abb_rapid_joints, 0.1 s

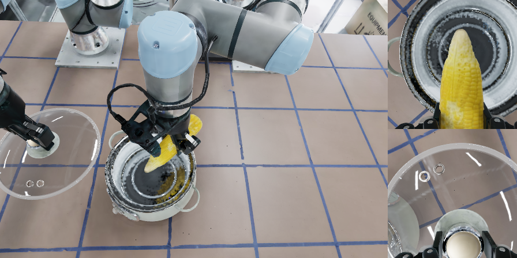R joints 84 -79 92 -105 -90 17, 580 -298 238, -1 0 -100, -39 -92 0, 46. L joints -112 -116 -78 -76 91 19, 572 2 208, 0 0 -100, -65 -76 0, 45. Camera 815 17 707, -50 7 -87, 2 100 6
T_ROB_R: MoveAbsJ [84.2,-78.8,92.2,-104.9,-90.0,16.9], vmax, fine, tool0;
T_ROB_R: g_MoveTo 46.1;
T_ROB_L: MoveAbsJ [-111.7,-115.8,-77.5,-76.4,90.6,19.1], vmax, fine, tool0;
T_ROB_L: g_MoveTo 45.3;

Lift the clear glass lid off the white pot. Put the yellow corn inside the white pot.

T_ROB_R: MoveAbsJ [83.5,-79.0,92.6,-105.1,-90.0,16.3], vmax, fine, tool0;
T_ROB_R: g_MoveTo 6.0;
T_ROB_L: MoveAbsJ [-115.2,-124.0,-65.0,-80.7,90.5,15.7], vmax, fine, tool0;
T_ROB_L: g_MoveTo 5.3;
